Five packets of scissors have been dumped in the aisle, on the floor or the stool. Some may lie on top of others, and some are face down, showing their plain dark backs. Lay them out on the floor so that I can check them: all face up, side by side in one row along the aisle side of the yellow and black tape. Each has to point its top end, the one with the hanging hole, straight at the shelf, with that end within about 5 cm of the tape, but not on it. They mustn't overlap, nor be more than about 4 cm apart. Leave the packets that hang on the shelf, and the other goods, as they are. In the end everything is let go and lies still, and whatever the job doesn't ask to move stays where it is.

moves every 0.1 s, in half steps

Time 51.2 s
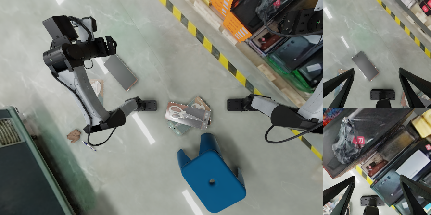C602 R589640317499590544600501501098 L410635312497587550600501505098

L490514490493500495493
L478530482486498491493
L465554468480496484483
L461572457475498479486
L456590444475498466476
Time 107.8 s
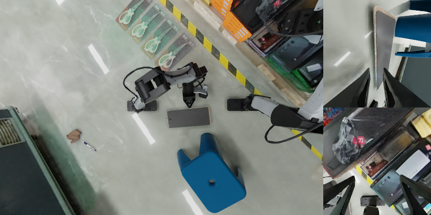C602 R589640317499590544600501501098 L501708244506560420507420440030

L507518496493494497500
L501508496494494499500
L496502493492494502500
L496498493494494501500
L496496493494494501500
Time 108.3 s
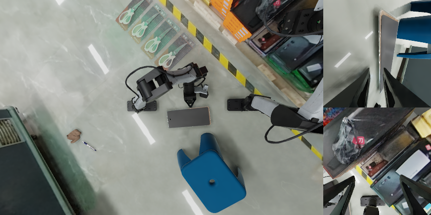C602 R589640317499590544600501501098 L502710245508560420506420440030

L494496493492494502500
L494496493494494501500
L494496493496496501500
L497496496
L500496500
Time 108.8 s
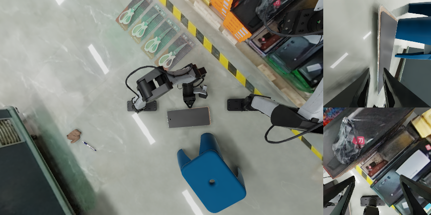C602 R589640317499590544600501501098 L501710243509557418508418444030

L502496502
L500496502
L501496504
L501496504
L500496502
L500496502
L500496502
L500496502
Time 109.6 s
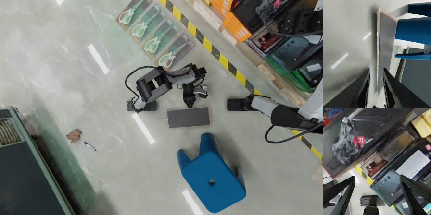C602 R589640317499590544600501501098 L502710243510557419507418443030

hold
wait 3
L500506492
L501510484500502502500
L501510475
L504508469
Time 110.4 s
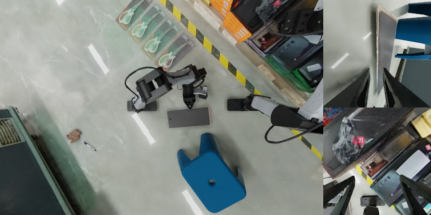C602 R589640317499590544600501501098 L501710242509558419508418443030

L505506466
L507506466
L509506465
L511506465
L511496473
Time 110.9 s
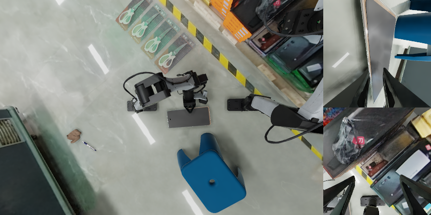C602 R589640317499590544600501501098 L502711235508559419507419442030

L510484480
L510468482498498500471
L510454478496498499471
L507446472496498501489
L502454471497498505494
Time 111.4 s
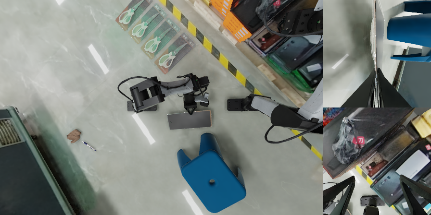C602 R589640317499590544600501501098 L503704232510558419507419442006

L504454471499500504495
L503452467
L503466475
L505482485
L505490493495498503498
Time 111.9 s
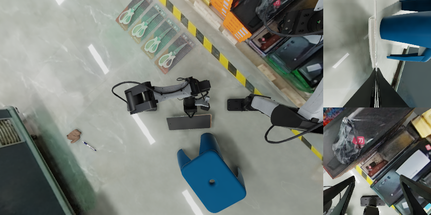C602 R589640317499590544600501501098 L503698228509560420506420441003

L505492495495498503498
L505490495495498503498
L505490495495498503498
L505490495494498501498
L505490495494498501498
L505490495494498501498
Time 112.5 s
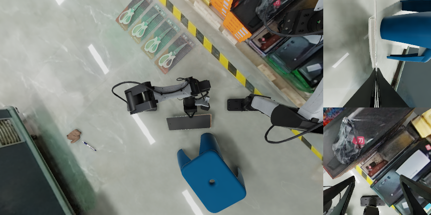C602 R589640317499590544600501501098 L503698228508560420507420441003

L505492495
L505492495
L505492495
L503494495
L503498495
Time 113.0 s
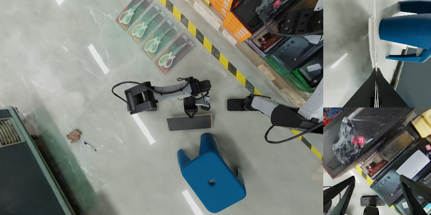C602 R589640317499590544600501501098 L504697228509558419508419442003

L502500498
hold
hold
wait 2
L500482500
L500460500
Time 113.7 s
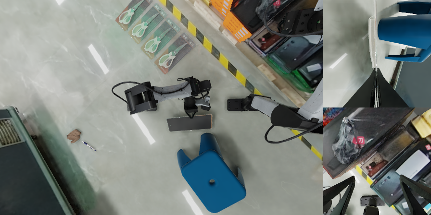C602 R589640317499590544600501501098 L504696227509558419508418443003

L500428502504502499498
L498404502505502497498
L499374515522510485498
L497360525534516479498
L498372541553526471498
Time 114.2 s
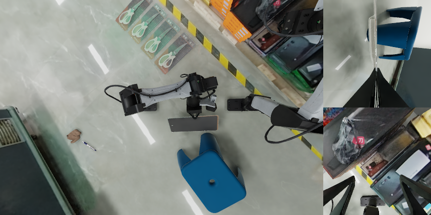C602 R589640317499590544600501501098 L509675230512563423499422437003

L492396551565532468498
L490430561574534471498
L492450571578536470498
L498462582581538467498
L506468591583538465498
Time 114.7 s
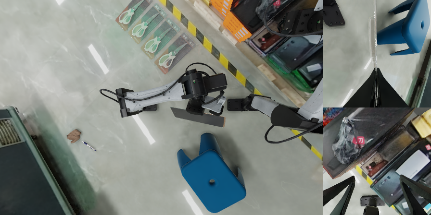C602 R589640317499590544600501501098 L512660238515584448470454417003

L515478601586538462498
L522484608588538462498
L532490616589538457498
L546488623592538451498
L557496627593536444498
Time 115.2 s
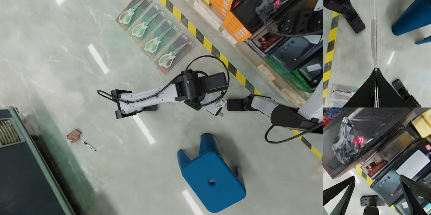C602 R589640317499590544600501501098 L513660250521595476448490415003

L559508631595532444498
L568522631598526441498
L576522633600520439498
L583522634603510434498
L587518635604502428498
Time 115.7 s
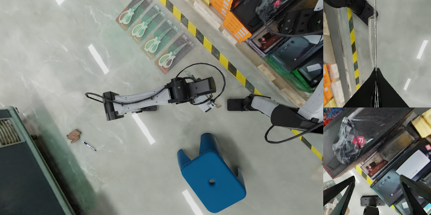C602 R589640317499590544600501501098 L516677265540591511432538437003

L587520627599494427498
L586520619595488425498
L581514606583484428498
L573516595572482432498
L561522579558482443498
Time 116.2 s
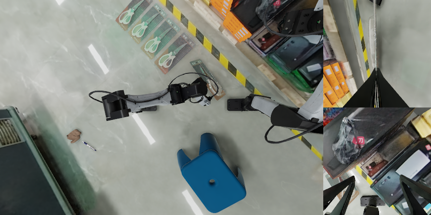C602 R589640317499590544600501501098 L523695276558572538441569458003

L548522566546482454498
L535508552533482461498
L516510540523482473498
L503504532519484482498
L494500530516484487498
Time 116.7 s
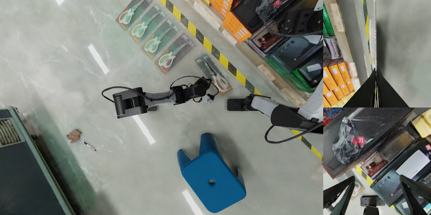C602 R589640317499590544600501501098 L529699280567558546453581466003

L489498527513484491498
L489498527513484491498
L489498527511484492498
L489496527511484492498
L489496525511484494498
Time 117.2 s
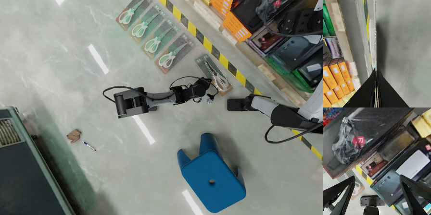C602 R589640317499590544600501501098 L529700281568556547455583467003

L491494524509486494498
L492492522507488496498
L493492518507490496498
L496492511506494499498
L500492508
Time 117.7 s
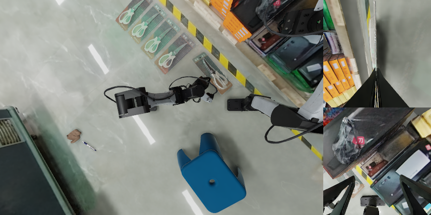C602 R589640317499590544600501501098 L528700283566554552458584467003

L503492505
L504492501
L506492499
L506494499
L506492499
L506492499
L506494499
L506494499
L506494499
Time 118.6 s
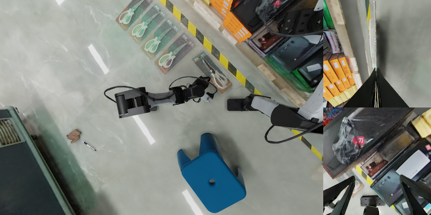C602 R589640317499590544600501501098 L527700283566553553458585467003

L504494499
L504494497
L504494497
L504494497
L504506499500502498514
L504518497499502496508
L501532494497502496516
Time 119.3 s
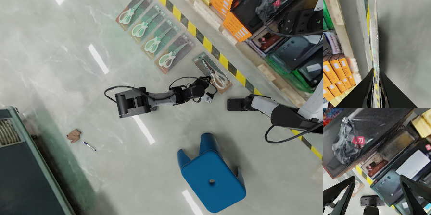C602 R589640317499590544600501501098 L528700283566553553457585469014

L496542489497500496508
L491548487497500495506
L485548489497500495500
L490540490497498495500
L494532489498498492500
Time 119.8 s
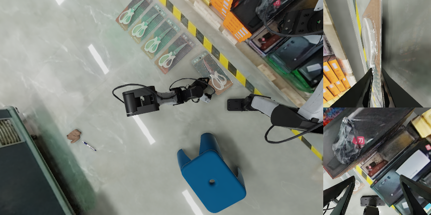C602 R589640317499590544600501501098 L526709283565555553455584469021

L489512484498498490500
L475500479498498492500
L467488476496496493500
L465472477498496490500
L465460477498494490500
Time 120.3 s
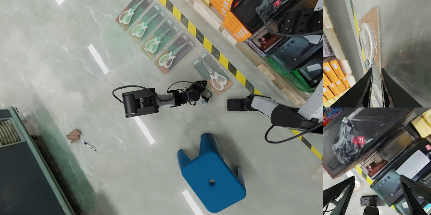C602 R589640317499590544600501501098 L523709278567554552455584471021

L463460479496494493500
L471456486495492495500
L472456493494492499500
L475460499479484498505
L484460503467476497505
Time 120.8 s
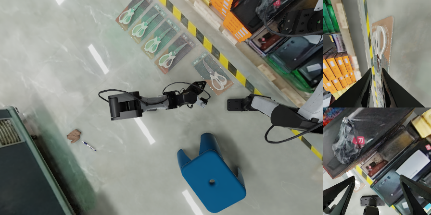C602 R589640317499590544600501501098 L521699276569551552459586470023

L495468507447462490512
L500478508434452485509
L496496509421442484515
L490508510413434483511
L490512510411428484516
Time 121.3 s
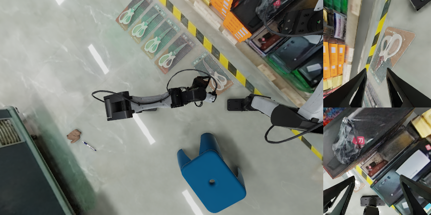C602 R589640317499590544600501501098 L525689279561561551484572432047

L491518506409424484510
L489534504410420488515
L486544503411418492510
L484544501413414493515
L484540501415410495510
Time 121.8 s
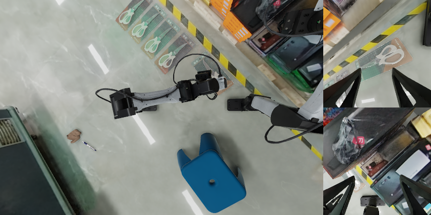C602 R589640317499590544600501501098 L529688282549576543529533410071

L486536501420406496515
L484536501422404498510
L482538500425400501514
L477540499427398503509
L477540499430396506510
